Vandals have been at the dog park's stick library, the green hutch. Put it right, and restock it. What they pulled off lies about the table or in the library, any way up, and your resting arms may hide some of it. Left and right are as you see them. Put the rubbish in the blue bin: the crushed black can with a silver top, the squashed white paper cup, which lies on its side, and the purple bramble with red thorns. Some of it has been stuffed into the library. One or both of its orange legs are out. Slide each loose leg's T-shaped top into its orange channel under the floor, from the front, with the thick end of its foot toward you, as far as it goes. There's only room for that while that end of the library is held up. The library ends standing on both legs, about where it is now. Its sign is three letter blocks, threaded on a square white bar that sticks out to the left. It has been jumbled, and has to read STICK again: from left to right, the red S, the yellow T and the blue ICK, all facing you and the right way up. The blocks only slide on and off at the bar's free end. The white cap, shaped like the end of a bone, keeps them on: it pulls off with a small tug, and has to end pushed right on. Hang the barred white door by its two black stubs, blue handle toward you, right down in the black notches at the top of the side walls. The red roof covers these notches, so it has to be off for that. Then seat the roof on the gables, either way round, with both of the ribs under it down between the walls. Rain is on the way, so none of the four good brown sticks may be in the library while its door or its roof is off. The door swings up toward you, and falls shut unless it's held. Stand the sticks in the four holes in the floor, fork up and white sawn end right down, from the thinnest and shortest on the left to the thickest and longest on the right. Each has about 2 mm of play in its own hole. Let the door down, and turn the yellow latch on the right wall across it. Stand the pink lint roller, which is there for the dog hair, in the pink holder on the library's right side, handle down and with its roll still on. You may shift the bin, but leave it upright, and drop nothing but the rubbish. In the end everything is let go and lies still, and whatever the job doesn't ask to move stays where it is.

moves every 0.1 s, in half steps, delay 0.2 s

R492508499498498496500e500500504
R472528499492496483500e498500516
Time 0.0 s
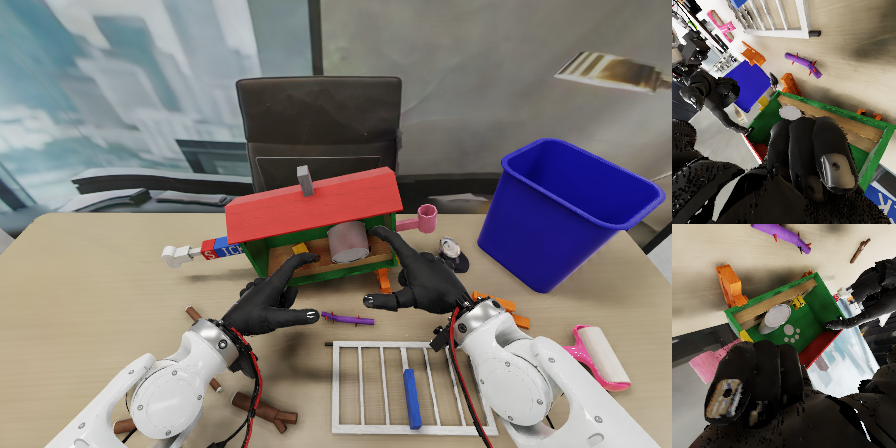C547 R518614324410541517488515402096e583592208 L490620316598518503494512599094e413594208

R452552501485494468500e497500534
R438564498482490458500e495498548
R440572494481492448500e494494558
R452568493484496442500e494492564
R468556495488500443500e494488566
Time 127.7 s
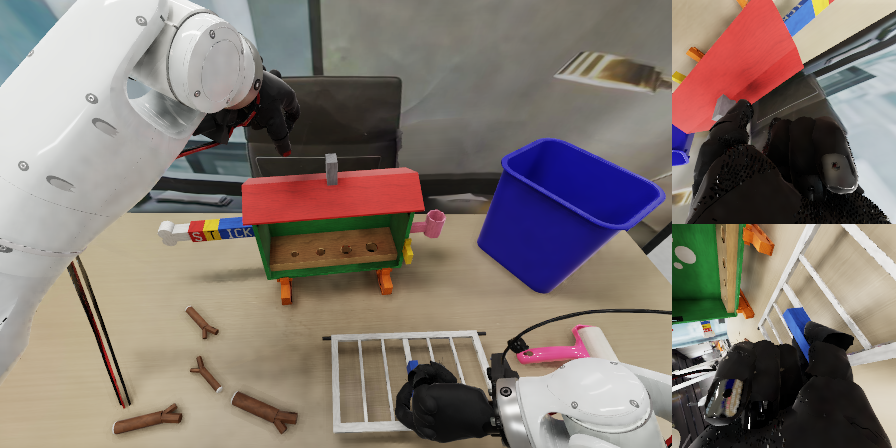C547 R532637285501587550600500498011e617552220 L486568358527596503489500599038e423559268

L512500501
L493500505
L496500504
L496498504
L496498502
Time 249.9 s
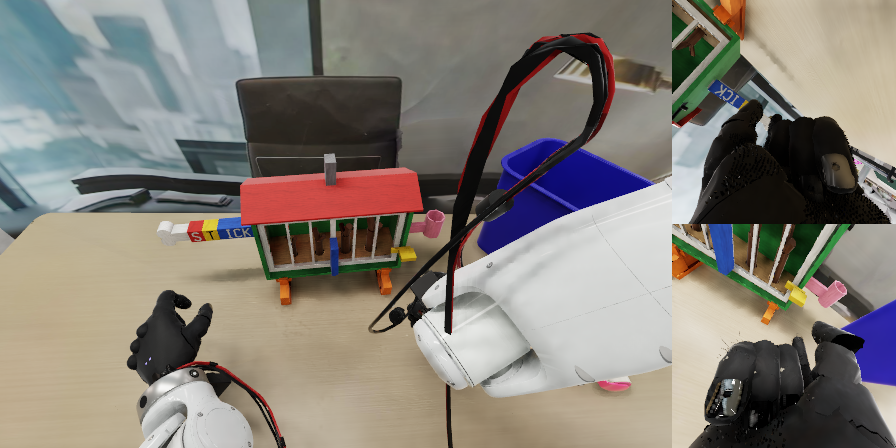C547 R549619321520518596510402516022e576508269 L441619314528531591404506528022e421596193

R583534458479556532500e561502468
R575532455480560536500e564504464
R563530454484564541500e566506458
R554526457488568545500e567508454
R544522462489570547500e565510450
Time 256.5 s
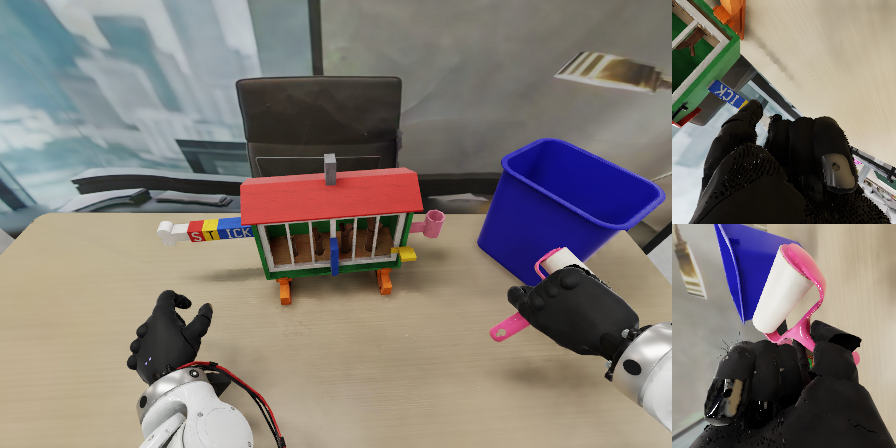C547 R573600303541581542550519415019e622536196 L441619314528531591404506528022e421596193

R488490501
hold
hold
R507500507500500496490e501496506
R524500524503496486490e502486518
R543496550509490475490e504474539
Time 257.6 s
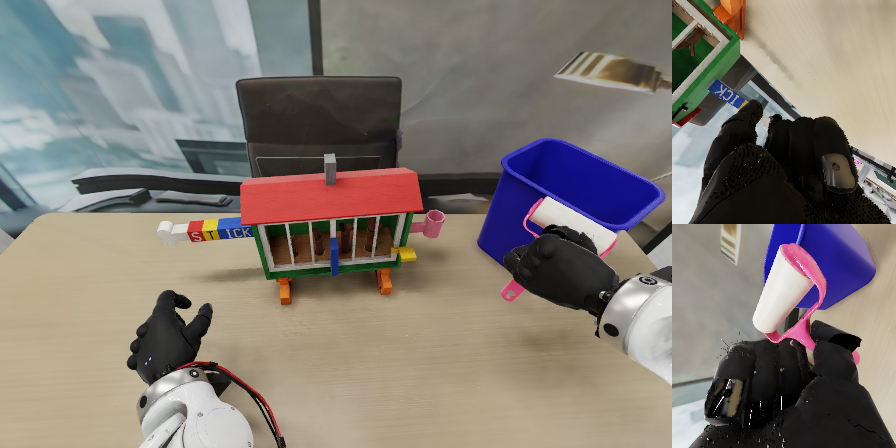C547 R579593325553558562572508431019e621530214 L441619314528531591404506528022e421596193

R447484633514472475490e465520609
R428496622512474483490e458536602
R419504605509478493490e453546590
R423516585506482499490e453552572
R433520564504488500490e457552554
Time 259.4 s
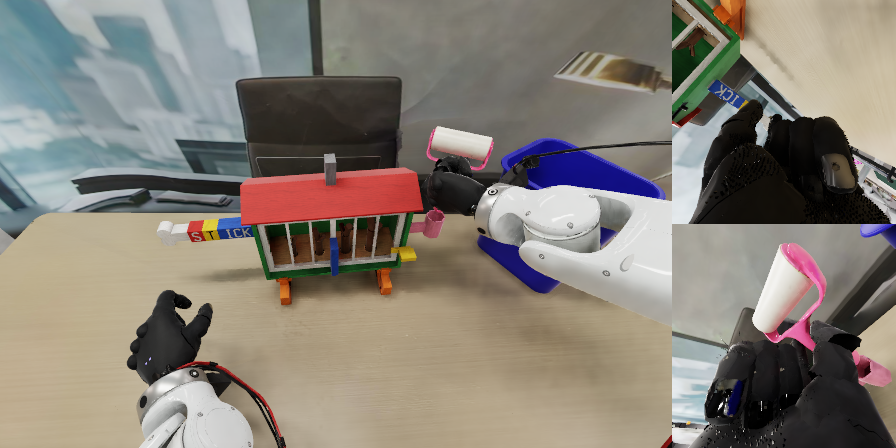C547 R555594367541532586590503456019e605543249 L441619314528531591404506528022e421596193

R500514500
R502514500
R502514500
R502514500
R500518498
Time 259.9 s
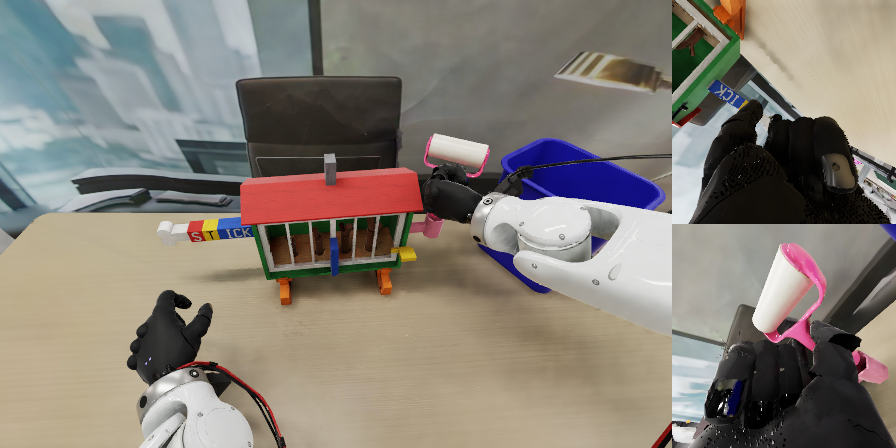C547 R555597367541532586590503456019e605545249 L441619314528531591404506528022e421596193

R500518498
R500514500
R500514500
R500514500
R502516500
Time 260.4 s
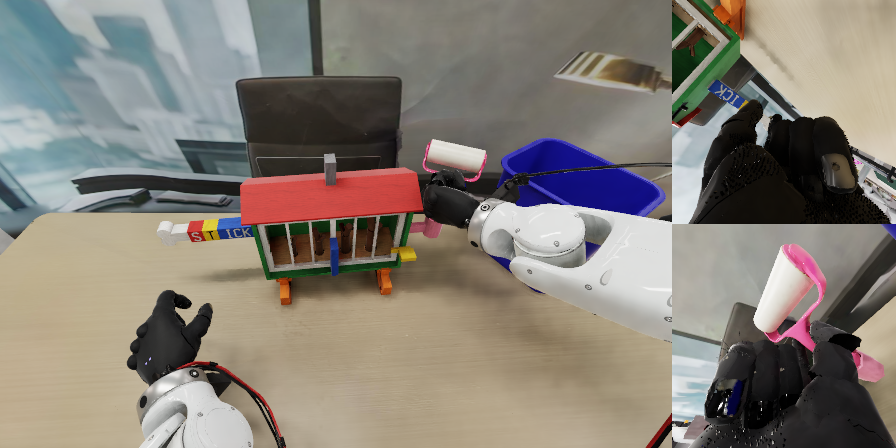C547 R555600367541532586590503456019e604546250 L441619314528531591404506528022e421596193

R502516500
R500514500
R500514500
R500516500
R498516498
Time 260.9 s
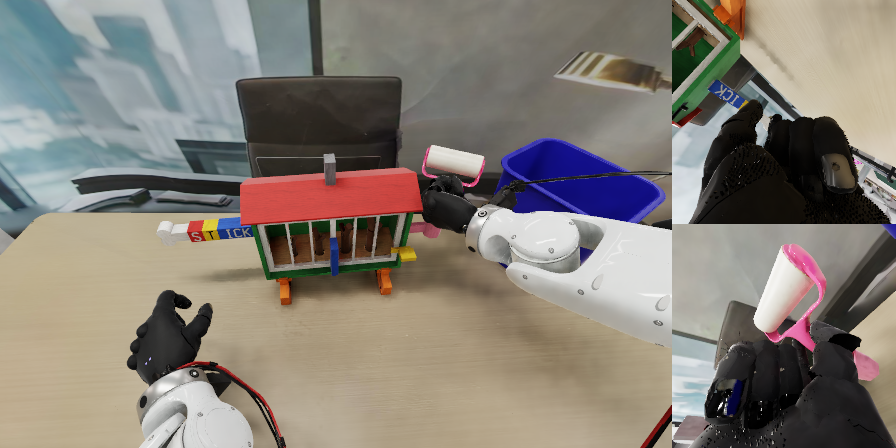C547 R555603367541532586590503456019e603547251 L441619314528531591404506528023e421596193

R498518500492500501490
R500520502485500505490
R499516506483498506490
R500500500500500500490
R500500500500500500490
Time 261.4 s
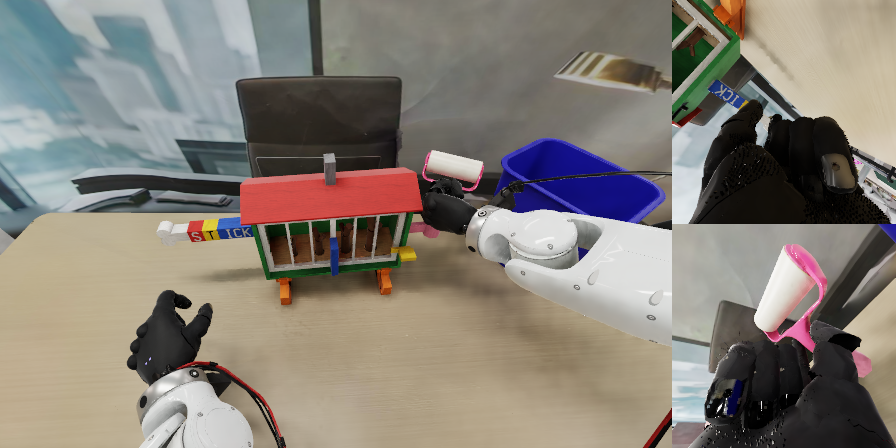C547 R555607368540540583590502456019e602547251 L441619314528531591404506528023e421596193

R498508496494498501490
R500504500
hold
hold
hold
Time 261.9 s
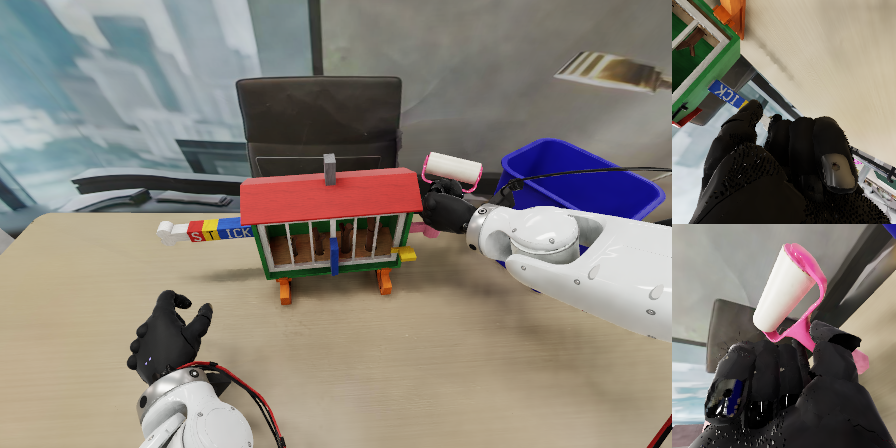C547 R555607368540540582590502456019e602547251 L441619314528531591404506528023e421596193

R500500500500500502514
R500500500500500502509
R500500500502500500505
hold
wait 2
R500502500500500500515
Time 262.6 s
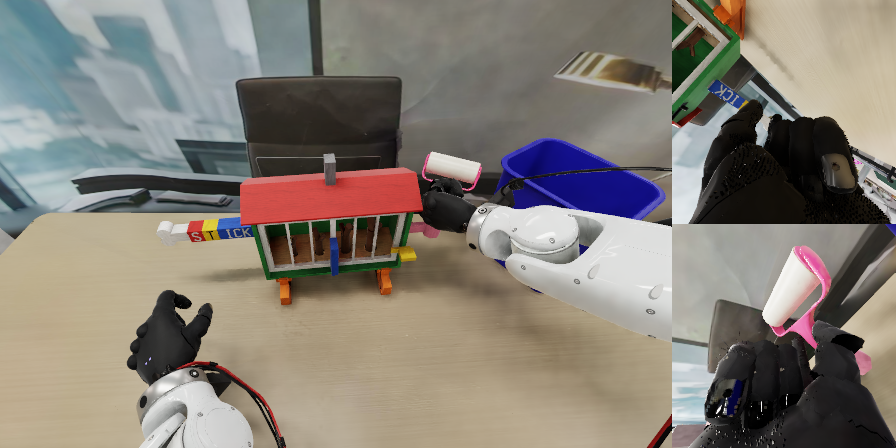C547 R555607368539540583590502456022e602547252 L441619314528531591404506528023e421596193

R500502500500500500515
R500500500500500500507
hold
hold
hold
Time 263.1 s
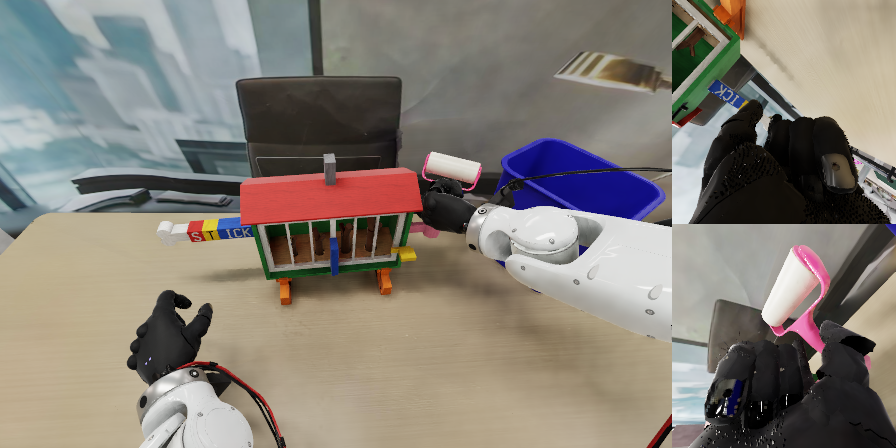C547 R555607368539540583590502456034e603547250 L441619314528531591404506528023e421596193

R500500480
R500500460
R509496445
R520488440
R528480442
R527482450
R522482462
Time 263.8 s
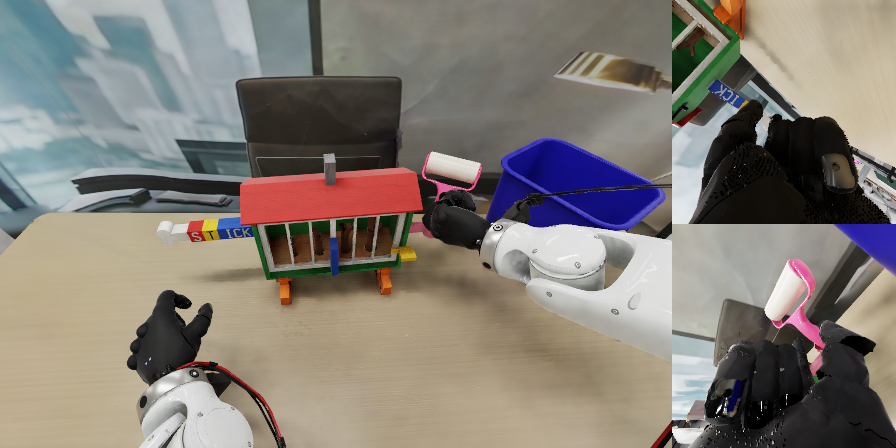C547 R558605355539540583590502456034e609544243 L441619314528531591404506528023e421596193

R512488479
R510488483
R510488481
R514490483
R509492487
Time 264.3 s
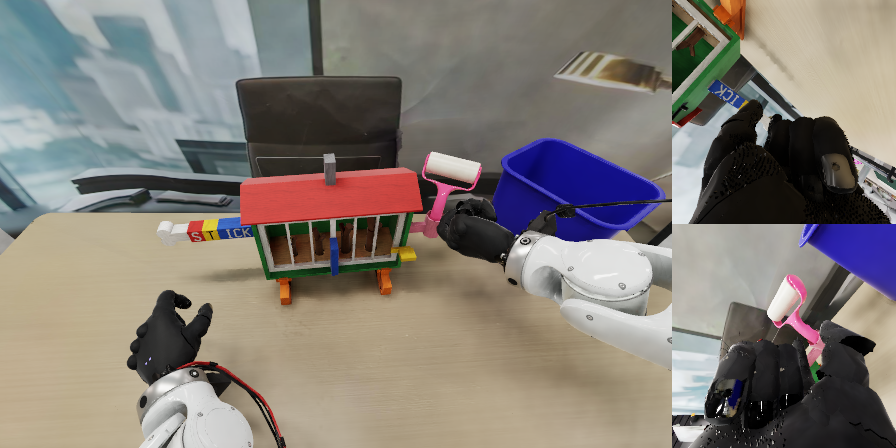C547 R562602348539540583590502456034e614541236 L441619314528531591404506528023e421596193

R507492489
R507490489
R509490489
R509492489
R505494492
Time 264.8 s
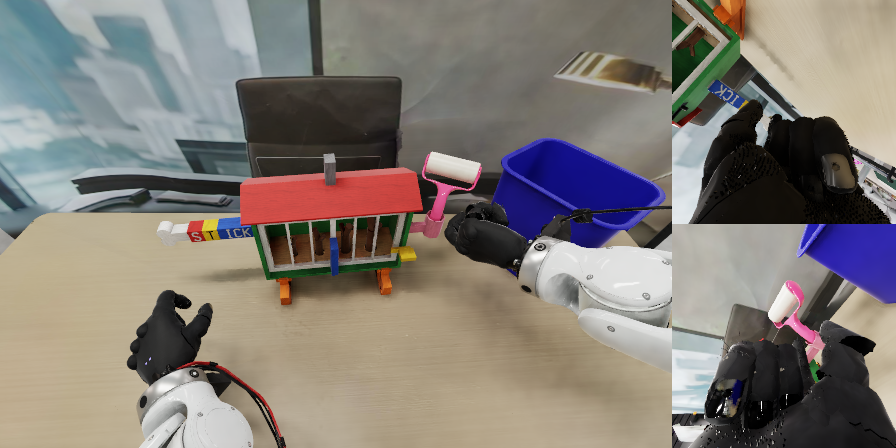C547 R564601345539540583590502456034e616540233 L441619314528531591404506528023e421596193

R502496496
hold
hold
hold
hold
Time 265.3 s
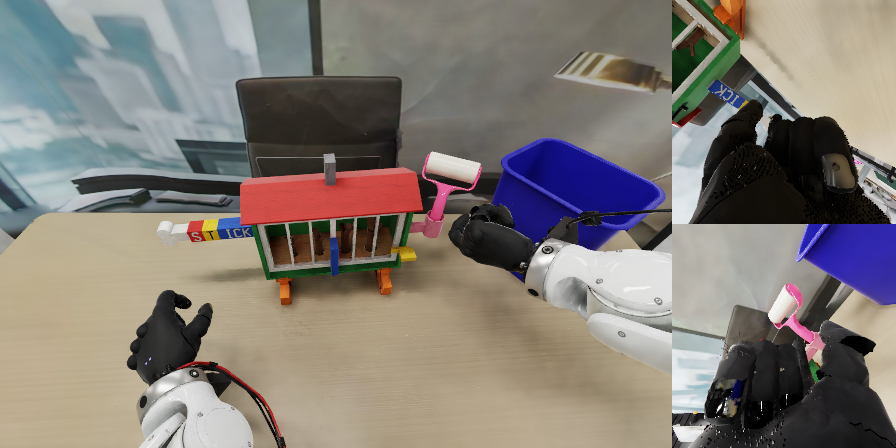C547 R565600344539540583590502456034e617539231 L441619314528531591404506528023e421596193

hold
hold
hold
hold
hold
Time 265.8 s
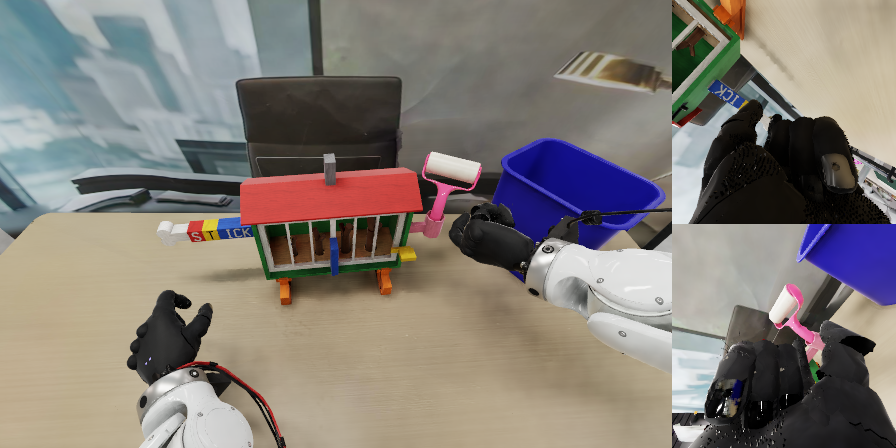C547 R565600344539540583590502456034e617539231 L441619314528531591404506528023e421596193

hold
hold
hold
hold
hold
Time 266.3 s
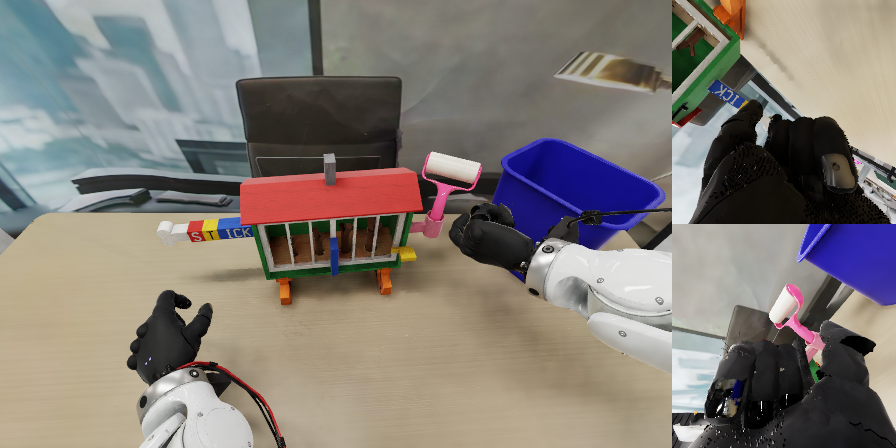C547 R565600344539540583590502456034e617539231 L441619314528531591404506528023e421596193

done
